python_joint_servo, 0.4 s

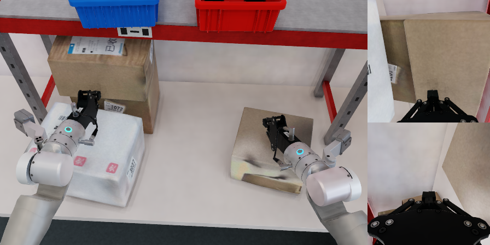R joints 30 32 -27 -88 128 0 -33, 639 -174 203, 86 33 -38, -35 -16 -92, 0. L joints -22 14 7 -92 -108 -4 35, 653 242 246, 96 -9 -25, 25 0 97, 0. Camera 107 -17 868, 61 5 -79, 9 -100 0
right.servo_j([0.521, 0.561, -0.472, -1.537, 2.239, -0.005, -0.578])
right.gripper.move(0.000)
left.servo_j([-0.384, 0.253, 0.126, -1.606, -1.891, -0.075, 0.603])
left.gripper.move(0.000)

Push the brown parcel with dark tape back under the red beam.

right.servo_j([0.347, 0.715, -0.310, -1.589, 2.257, 0.088, -0.561])
left.servo_j([-0.496, 0.219, 0.157, -1.456, -1.869, -0.073, 0.555])
